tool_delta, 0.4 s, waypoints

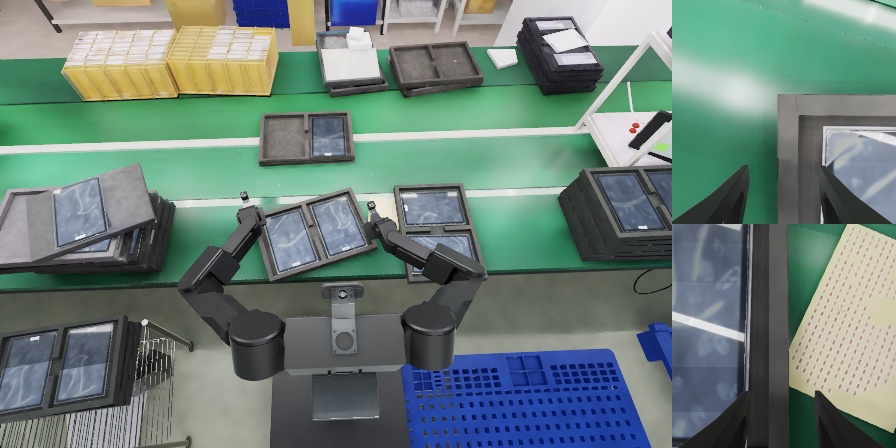R 151 1239 663, -18 87 47, 94 0 34, 43. L -317 1238 688, -12 93 34, 94 -1 34, 45. Camera 1309, 1 88 48, 100 -1 0

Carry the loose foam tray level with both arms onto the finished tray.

R485502525500499500499 L489498529500498499499
